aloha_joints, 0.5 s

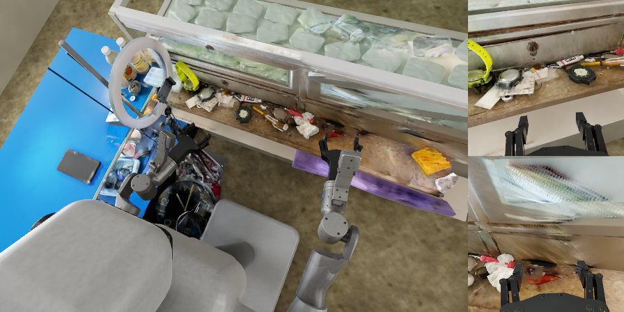R joints -20 10 2 -121 8 25 7, 470 -219 170, 95 16 -25, 17 -99 1, 72. L joints 41 14 -2 -124 -11 10 -8, 375 207 101, 93 -23 -29, -23 -97 2, 66. Camera 181 -165 940, 18 26 -95, 38 -91 -18
[0.717, 0.237, -0.040, -2.171, -0.197, 0.171, -0.133, 0.90, -0.356, 0.175, 0.033, -2.106, 0.143, 0.441, 0.118, 1.00]

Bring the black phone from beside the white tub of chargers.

[0.884, 0.276, -0.157, -2.149, -0.251, 0.022, -0.213, 0.88, -0.356, 0.175, 0.033, -2.106, 0.143, 0.441, 0.118, 1.00]
